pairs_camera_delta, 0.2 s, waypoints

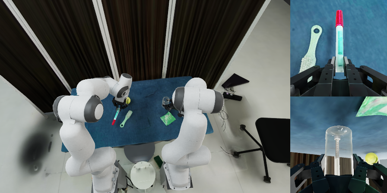R 175 51 1355, -66 -18 73, -64 64 -42, 52. L -211 100 1294, -27 73 62, -94 -34 -2, 14. Camera 1235, -2 -54 -84

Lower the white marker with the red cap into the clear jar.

R: position x=+0 y=+0 z=+5 rotation rx=+1.0 ry=-0.1 rz=-0.4 grip=-40 | L: position x=+23 y=-16 z=-17 rotation rx=+8.8 ry=-4.5 rz=+4.0 grip=-14
